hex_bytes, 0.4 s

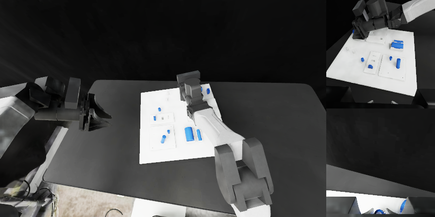R 42 566 474, -17 33 93, 98 1 18, 19. L -252 421 237, 81 56 19, 25 -2 -97, 31. Camera 598, -10 83 55, 99 12 0

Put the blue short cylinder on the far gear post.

7FE8077FC8077F880AFFF800800800800800800911
